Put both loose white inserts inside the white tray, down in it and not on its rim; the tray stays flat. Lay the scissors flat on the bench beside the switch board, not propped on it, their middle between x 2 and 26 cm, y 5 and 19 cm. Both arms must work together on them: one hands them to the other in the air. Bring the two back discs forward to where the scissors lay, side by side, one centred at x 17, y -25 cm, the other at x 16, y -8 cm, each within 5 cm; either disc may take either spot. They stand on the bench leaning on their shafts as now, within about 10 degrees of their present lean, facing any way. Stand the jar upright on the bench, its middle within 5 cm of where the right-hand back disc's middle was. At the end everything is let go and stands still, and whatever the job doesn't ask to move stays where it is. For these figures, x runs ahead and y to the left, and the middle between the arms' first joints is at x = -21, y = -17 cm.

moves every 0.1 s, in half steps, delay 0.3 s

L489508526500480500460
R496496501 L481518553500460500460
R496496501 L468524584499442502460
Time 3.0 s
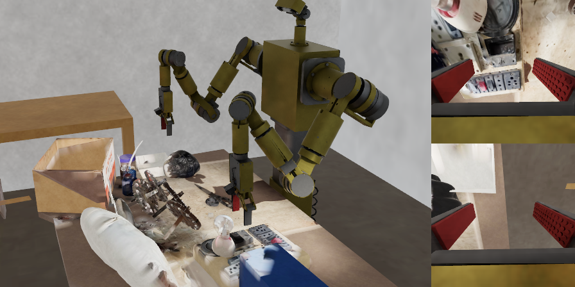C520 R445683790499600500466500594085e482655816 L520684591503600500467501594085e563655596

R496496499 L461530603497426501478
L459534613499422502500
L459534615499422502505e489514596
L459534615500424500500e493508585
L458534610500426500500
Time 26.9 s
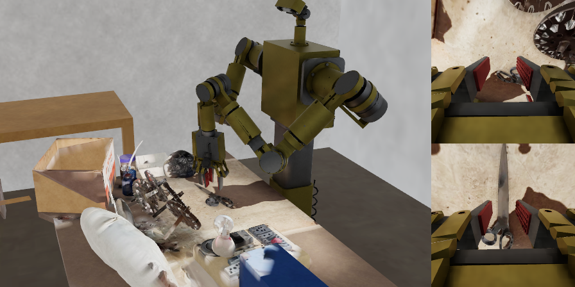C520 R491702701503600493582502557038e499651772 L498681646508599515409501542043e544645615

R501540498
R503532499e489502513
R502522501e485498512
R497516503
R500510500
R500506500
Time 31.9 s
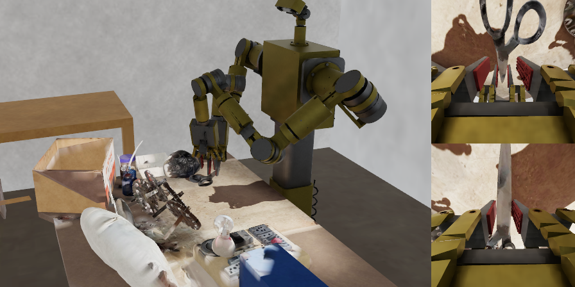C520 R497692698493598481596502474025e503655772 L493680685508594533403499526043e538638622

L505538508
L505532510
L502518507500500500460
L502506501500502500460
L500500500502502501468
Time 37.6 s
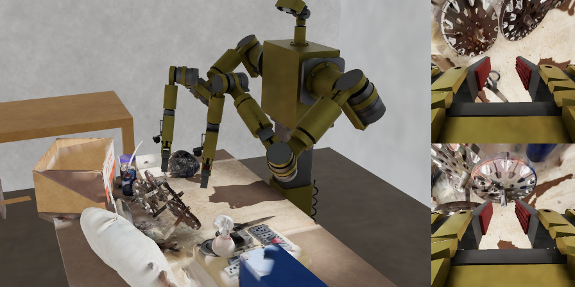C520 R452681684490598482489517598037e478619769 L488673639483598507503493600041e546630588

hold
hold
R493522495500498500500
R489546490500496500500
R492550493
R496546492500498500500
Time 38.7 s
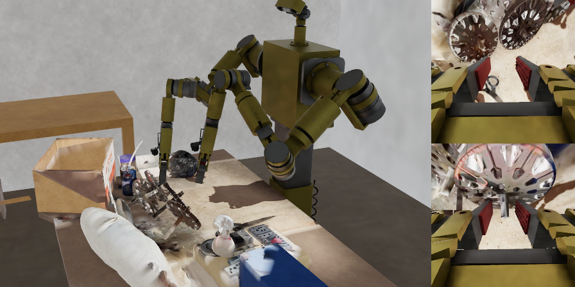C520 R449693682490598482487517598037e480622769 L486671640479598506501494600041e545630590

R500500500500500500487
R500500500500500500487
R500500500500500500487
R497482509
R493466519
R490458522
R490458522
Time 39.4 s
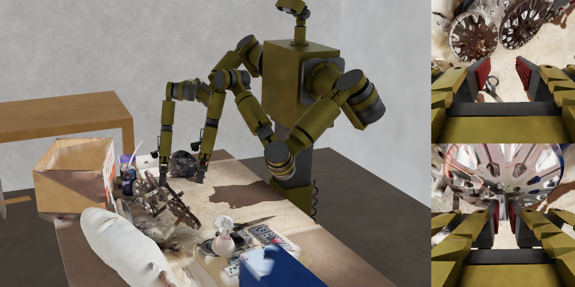C520 R449695682490598482487516598014e480623769 L486671640479598506501494600041e545630590

R493474512
R497492503
hold
hold
R520500516500510500490 L469506514498480499500
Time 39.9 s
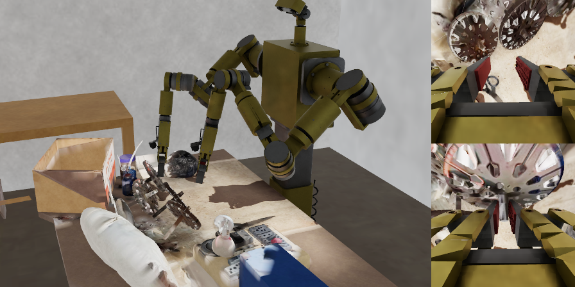C520 R448687687490598482487516598014e477622773 L486671640479598506501494600041e544629591

R540500536500520500490 L437512526498458499500
R567506545500522500490 L406514543496472501500
R583510551500522500490 L384516550496488501500e449466594
R590510552500520500490 L380518550496508501500e453456594
R590512552500520500490 L384520551496524499500
R590510550500516500490e544570507 L405524538496530499500
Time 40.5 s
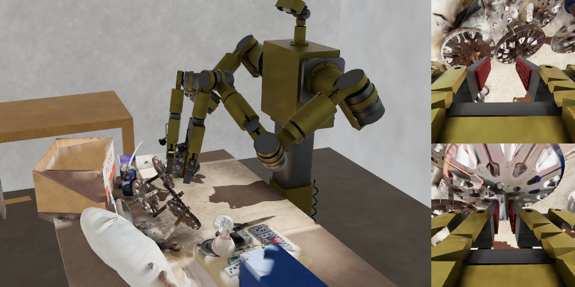C520 R458687695487598484502516599014e478631777 L470674646479598499481496598041e537625602

R592510550500510500490e552570504 L430526530496536501500
R590508545499494497490 L465516515497520501500
R581504542498478499490 L494502504
R550516527498480499490
R524532515500486500490e525536520
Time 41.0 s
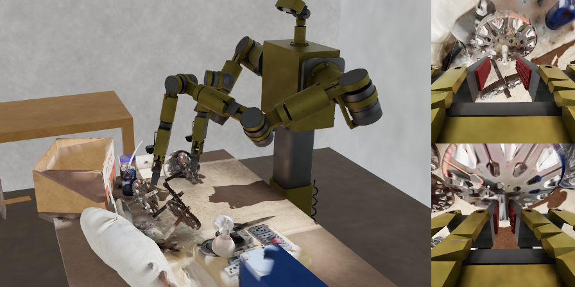C520 R482690709485598487515516598014e487647781 L446680656479598501505500600041e529613620

R508528507e529532508 Le500504511
R506520502 Le500504511
R502510501500500500525
R500504500500500500525
R500500500500500500523e515510493
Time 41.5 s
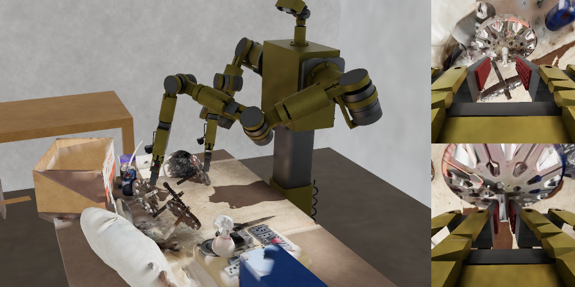C520 R491695714487598484503516599014e492655785 L445680655478598501505500600041e529613621

R500500500500500500506e515510493
R504500499
hold
hold
hold
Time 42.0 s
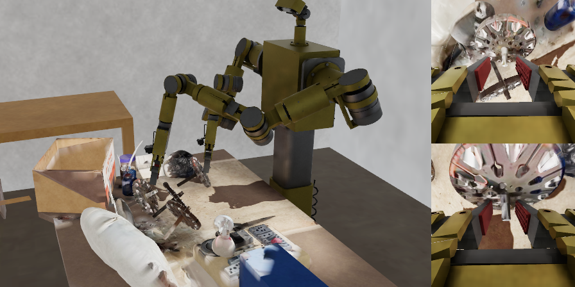C520 R491695714486598484503517599037e494657785 L445680656478598501505500600041e529614622

R503470503 L497524503500504500500
R506440506 L492548505500506500500
R477436515495530502540 L492552504
R447442528492558505540 L493546502499504497500
R429470532488574509536 L493540502
R418492532486582510517 L493538502
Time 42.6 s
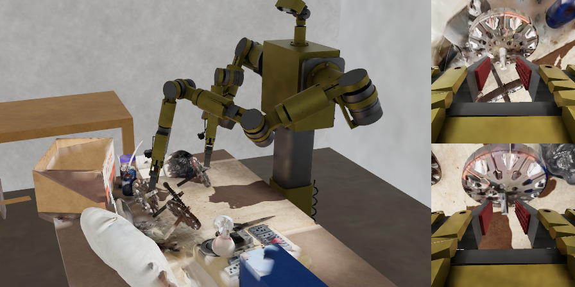C520 R490687715485598485508517598042e494655782 L444686657478598502508500600041e529615623

R418502532480582510506 L497522501500500500460
R420504528474582512500 L500506500500498500460
R423506525469580514500 L500500500500498500470
R424506522465576515500 L500500500500500500488
R427508520459574513500 L500500500500500500488
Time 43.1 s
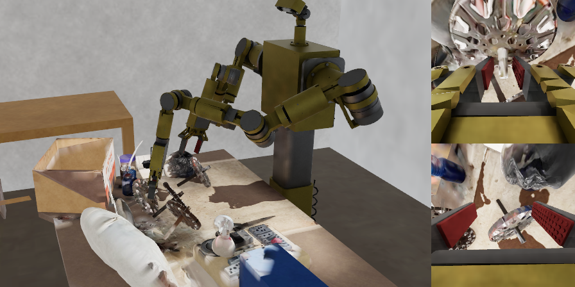C520 R470681723466593488568533565081e497657782 L443695657479598502509500600021e529617625

R428510517455574513500 L500500500500500500488
R430510517453572513500 L499482496
R432512518451568512500 L499466491
R436514517447566511500 L498458489
R440518519447566511500 L497456490
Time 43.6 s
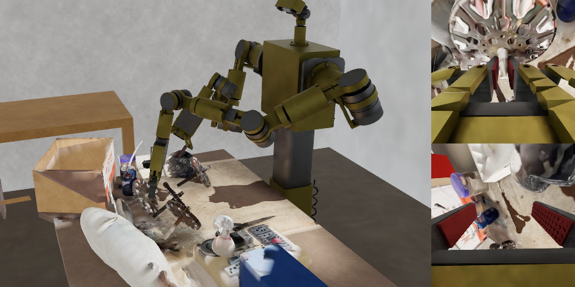C520 R449682727444582486583554487081e505666789 L443694657480598502509500600013e529617625

R443522516447564511500 L496474494
R448522513447562513500 L496492499
R453524513447558513500
R456526510447554513500e523510513
R465522509455544512500e500506517
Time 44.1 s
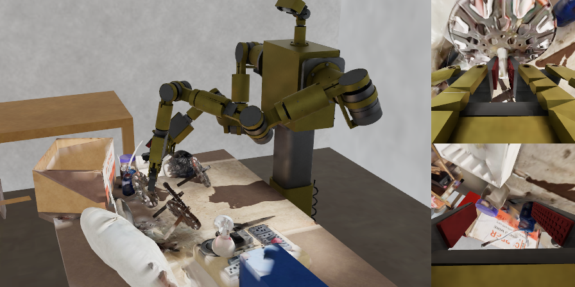C520 R431685731426567488545536418081e518674795 L443687654480598501509500600013e528613624

R471516509469530510500
R485510505485516505500
R499506504
Re494500504
Re494500506
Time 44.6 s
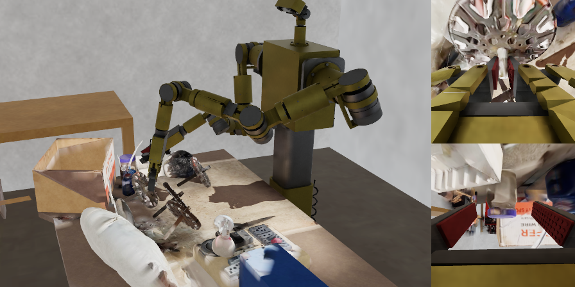C520 R421690733416555496506500400081e524676797 L443687654480598501509500600013e528613624

hold
hold
hold
R478516503 L499468496500508500490
R454532503498498499500 L496438492500516500490
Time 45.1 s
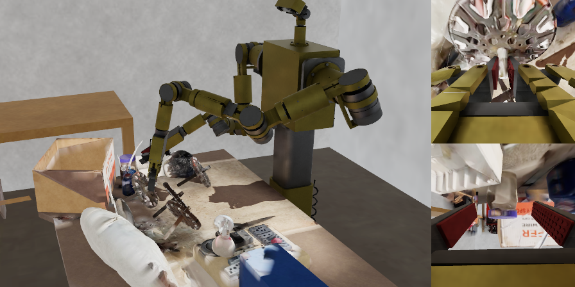C520 R421690733416555496505500400081e523676797 L443687654480598501509500600013e528612624

R449532505e452492527 L498410493501526503490
R454528505e446488525 L504394495500532500490
R457524501 L536408511500540500490
R461522501 L571428528500544500490
R478512503500500500460 L591464537501536503490
R495502502500500500460e477494511 L599488538501524503490
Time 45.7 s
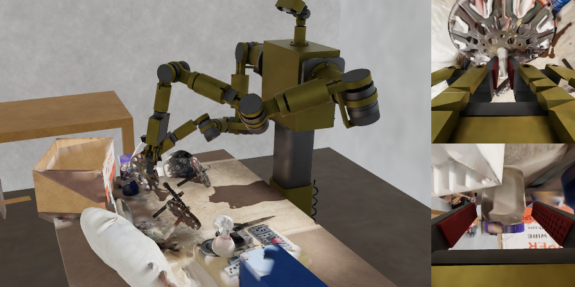C520 R411698733417555495505499400081e515675801 L445667654481598506532500595013e528604621

R500500500500500500460e477492511 L602516535500508500490
R497500501502500501460 L602534530499494497490
R499500502500500500460 L599548527501482498490
R500500500500500500460 L595554526500474500490e529594513
L596560524500470500490e532594524
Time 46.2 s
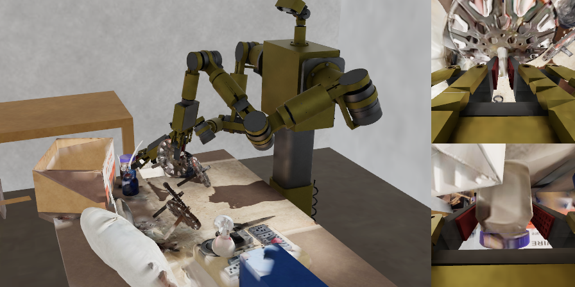C520 R407700733417555495506499400066e511673803 L470662664483598510551500586013e531616612

L596562528502468501490
R500486494e484492496 L593562525500470500490
R501474485e481488489 L589562524500470500490
R500480489 L564554517500478500490e543570535
R499494496 L546550514501488498490e542564532
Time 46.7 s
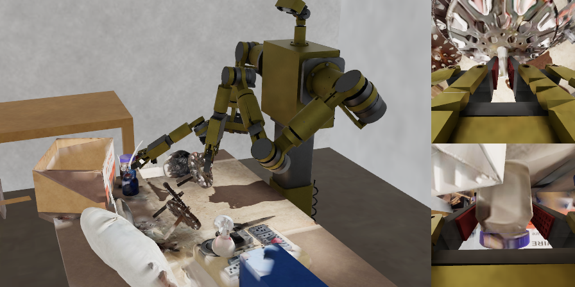C520 R407700733417555495505499400066e510673803 L495677670480598505525500597013e539638615

L526548511503492499490
L509548503
L503538499e534540517
L502528501e525530518
L503514503500500500526
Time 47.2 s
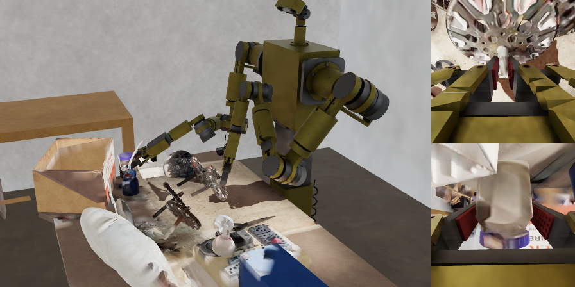C520 R407697732417555495505500400066e508672802 L507690673479598502510500600013e548653621

L502504501500500500526
L500498500500500500524
L502500501500500500507e505506510
Le507506511
hold
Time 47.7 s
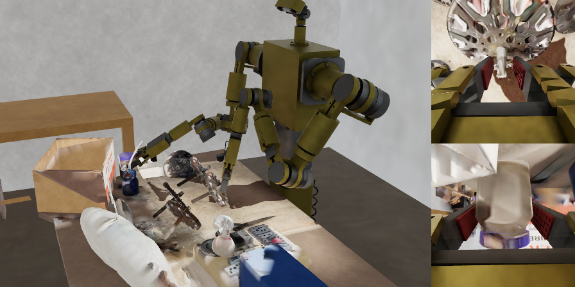C520 R407697732417555495505500400066e508672802 L507695673479598502509500600034e553658623

hold
hold
R502500490500494500490 L505468498
R503500480501488498490 L510434497
R504502478501486498490 L490416469499500496500
R503500475500486500490 L474412435500500489500
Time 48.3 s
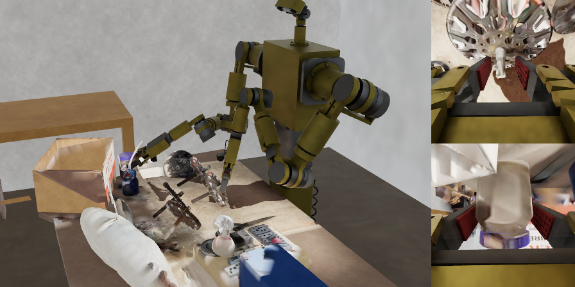C520 R407697731417555495506500400066e508672802 L507693673479598502510501600038e553658624

R504500476500486500490 L460424411500500487500
R506502477500486500490 L451438399500500487500e456422420
R513502477499486502490 L459454413500498489500e465426413
R520502475499486502490 L467462426497498490500
R530502483500492500490e528512499 L482480462
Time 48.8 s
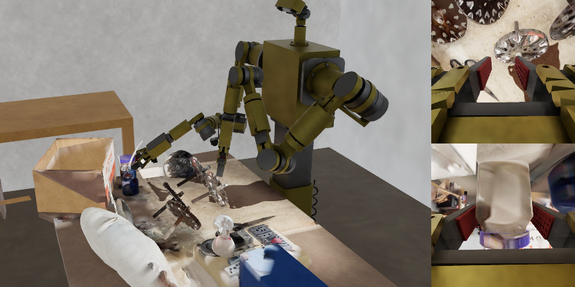C520 R409698725419556484519500402066e507672805 L503674659487599502511500599038e543646624

R535500491e538516490 L493494489e496476464
R543502492 Le499478461
R546502491 L500500494
R551500489
R555500488500498500490
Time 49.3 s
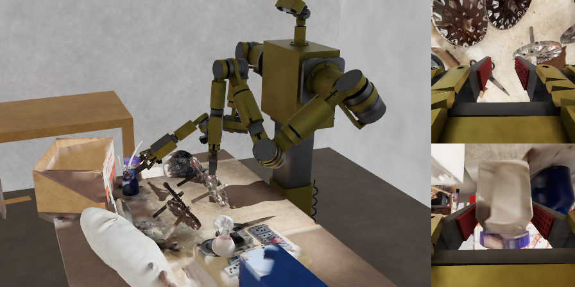C520 R415697720420555478526500404066e511674806 L497667647493600501510500600038e538634610

R552494479501488498490e539514497 Le499482472
R549488471501480496490e534510500 Le501480468
R540482461499472496490 L500500494
R530478453499464496490
R523474455500460500490
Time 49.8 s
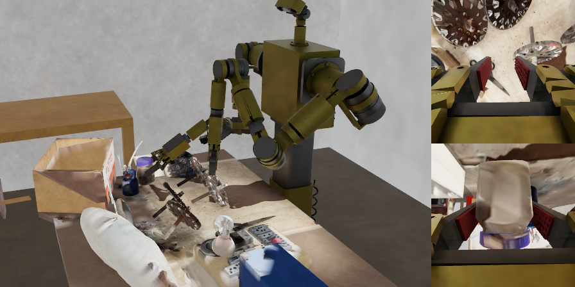C520 R428697716421556474532501405066e518677806 L497667647493600501510500600038e538632606

R520472456497460501490e487498525
R519480454497462501490e491498518
R519488447497462501490
R515502440499460502490 Le500492487
R509512433502458501490e447476511 Le500492487
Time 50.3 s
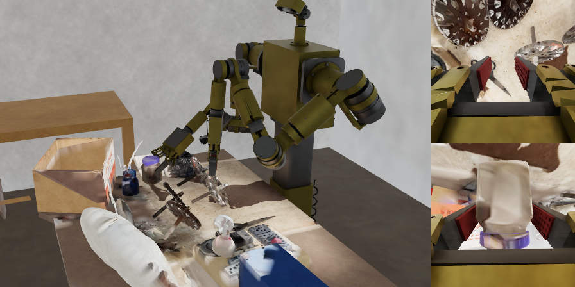C520 R437691703437557448563499423066e514676812 L497668646493600500510500600038e538631605

R506520432502458501490e448474502
R506520430498460499490
R502526448497470501490
R498526463497478503490
R500526481497488501490
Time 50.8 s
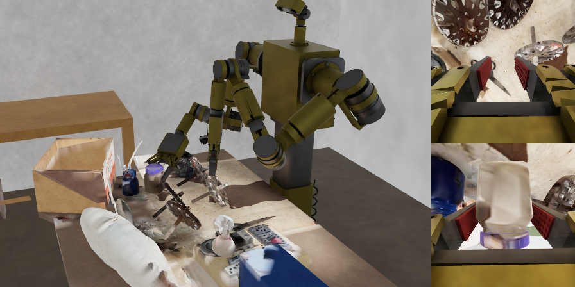C520 R442693685462556427588499453066e503671815 L497668646493600501510500600038e538630603

R497522497e518510492
R500512500500500500517e523514489
R503502499499500497517
R500500500500500500517
R500500500500500500508
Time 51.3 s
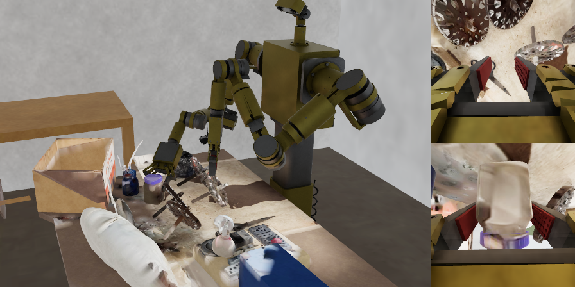C520 R441700679472555421594500466066e497668816 L497668646493600500510500600038e538630603

hold
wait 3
R508482524
R518466551
R522442568
R525422573e506502547
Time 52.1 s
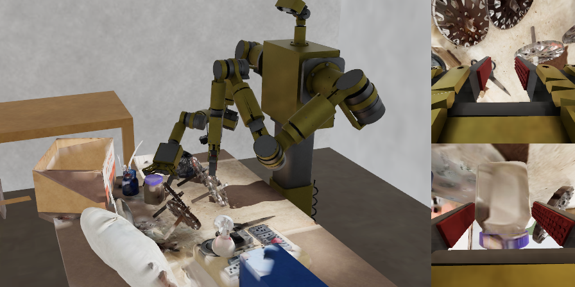C520 R442699679472555421594499466082e498668817 L497668646493600500510500600038e538630603

R519424554e501500526
R512432532
R505462515
R501488504
hold
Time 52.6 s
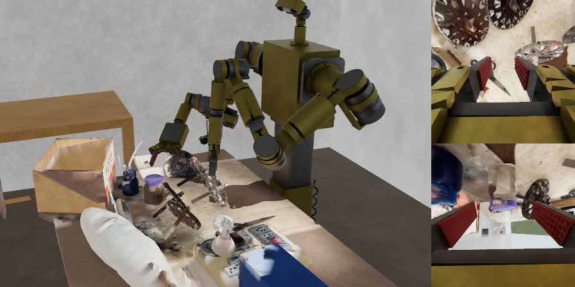C520 R447682694472555421594499466082e498668826 L497668646493600500510500600038e538630603

hold
hold
hold
hold
hold
